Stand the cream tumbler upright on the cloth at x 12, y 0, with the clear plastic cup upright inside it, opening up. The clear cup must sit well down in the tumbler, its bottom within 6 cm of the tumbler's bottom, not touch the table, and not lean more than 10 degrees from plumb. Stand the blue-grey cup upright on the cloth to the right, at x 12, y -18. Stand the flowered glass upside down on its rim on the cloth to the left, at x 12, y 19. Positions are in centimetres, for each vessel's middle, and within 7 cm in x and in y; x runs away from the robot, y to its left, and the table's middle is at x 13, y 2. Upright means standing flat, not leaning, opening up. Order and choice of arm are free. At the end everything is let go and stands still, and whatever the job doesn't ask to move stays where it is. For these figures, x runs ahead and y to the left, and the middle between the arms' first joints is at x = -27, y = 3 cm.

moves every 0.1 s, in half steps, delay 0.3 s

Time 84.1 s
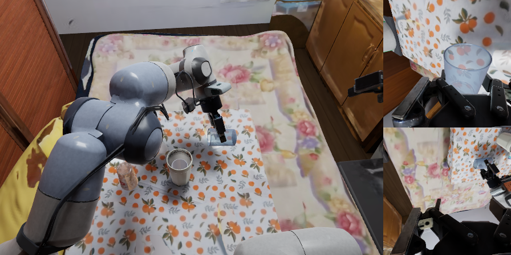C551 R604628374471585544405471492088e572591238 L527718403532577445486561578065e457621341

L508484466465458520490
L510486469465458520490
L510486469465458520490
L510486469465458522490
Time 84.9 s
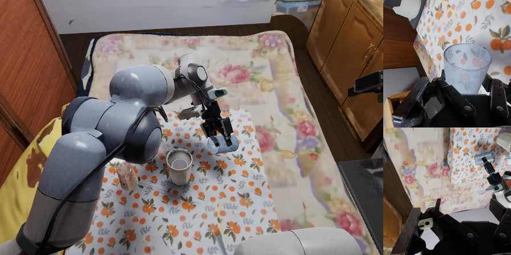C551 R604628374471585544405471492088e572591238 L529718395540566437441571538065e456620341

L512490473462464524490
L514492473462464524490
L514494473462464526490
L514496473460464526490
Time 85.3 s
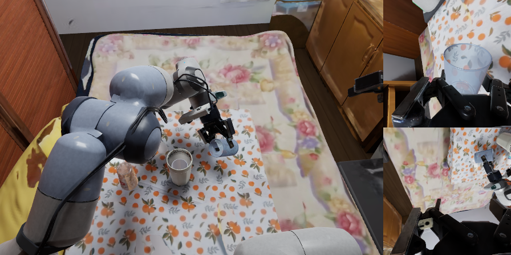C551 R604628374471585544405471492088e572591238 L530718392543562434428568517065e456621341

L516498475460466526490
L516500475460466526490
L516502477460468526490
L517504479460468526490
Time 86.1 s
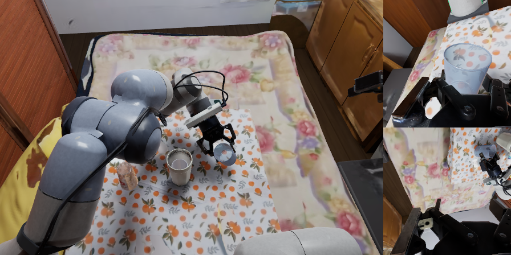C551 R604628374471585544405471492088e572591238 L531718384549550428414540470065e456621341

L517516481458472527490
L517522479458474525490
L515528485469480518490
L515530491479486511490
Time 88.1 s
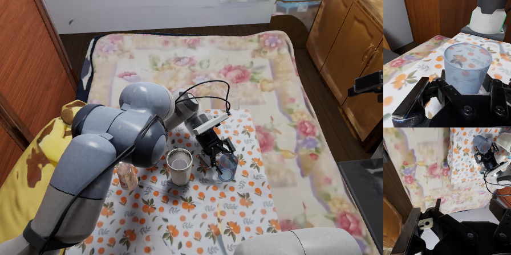C551 R604628374471585544405471492088e572591238 L534728377555535424419500441065e458630344

L502514502
L500514502
L500514502
L500514502
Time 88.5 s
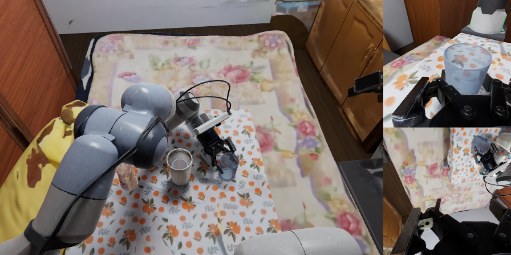C551 R604628374471585544405471492088e572591238 L534728378555535424419500441065e458632344

L500514502
L500514502
L500514502
L500514502
L500512502502500502523
L500512502502500502523
L489498515502500502523
L480478527502500502517
L465436544
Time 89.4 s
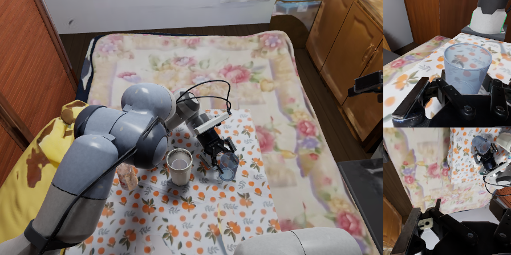C551 R604628374471585544405471492088e572591238 L534729378555535424419500441068e458632345

L454400555
L457364543
L462346528
L472374506
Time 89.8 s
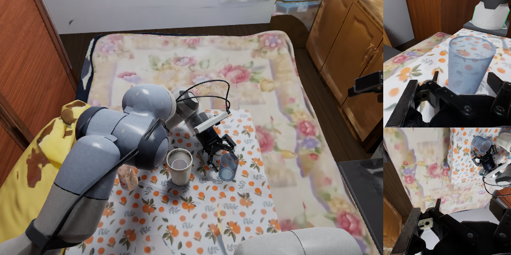C551 R604628374471585544405471492088e572591238 L533729382555538426420500440088e458633345

L477408490
L481444481
L479464477496506502500
L478472475496506502500
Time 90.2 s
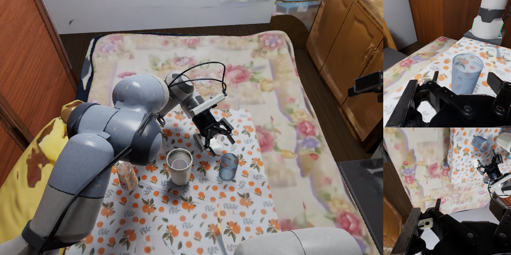C551 R604628374471585544405471492088e572591238 L531714390557537426421501439088e455630345

L478472475496506502500
L481474481
L485476485
L489482489
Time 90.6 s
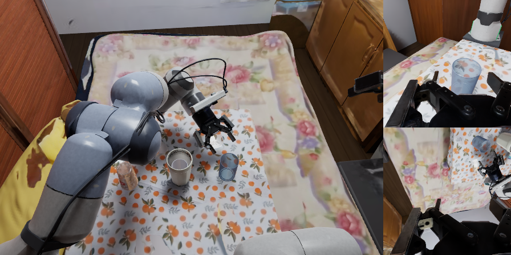C551 R604628374471585544405471492088e572591238 L530712389555537426420500440088e455628345

L492490494
L496500496
L500504498
L502508500
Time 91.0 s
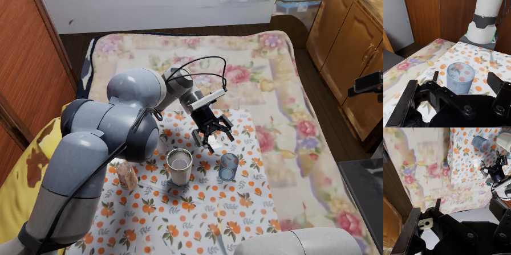C551 R604628374471585544405471492088e572591238 L528709387554537424419499442088e453625344

L504506504
L504504506
L504504506
L504504506
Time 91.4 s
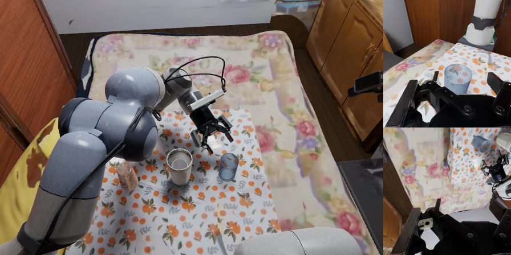C551 R604628374471585544405471492088e572591238 L528708386554536424419498442088e453624344

L504504506
L504504506
L504504506
L504502504
L502502504
L502502504
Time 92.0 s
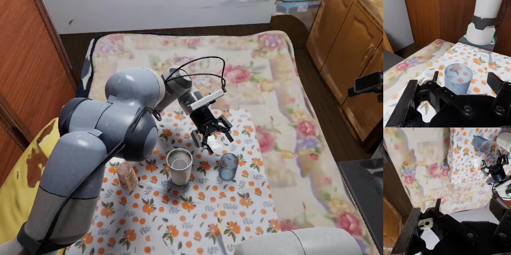C551 R604628374471585544405471492088e572591238 L528708386554536424419499441088e453624344

L502502502
L502504502
L502504502
L502504500
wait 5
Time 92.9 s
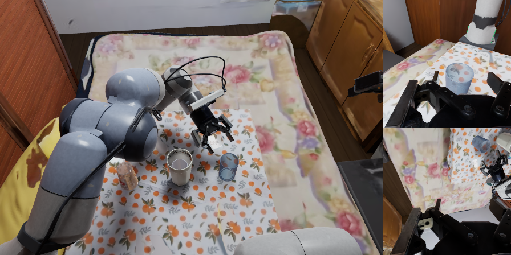C551 R604628374471585544405471492088e572591238 L528709387554537425419499441088e453625344

hold
hold
hold
hold
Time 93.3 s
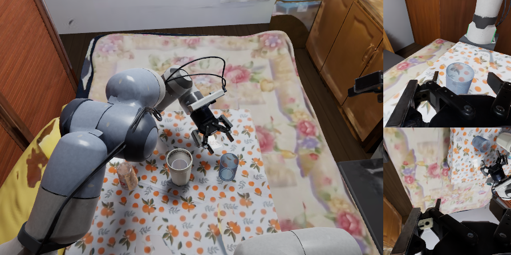C551 R604628374471585544405471492088e572591238 L528709387554537424419499441088e453625344

done
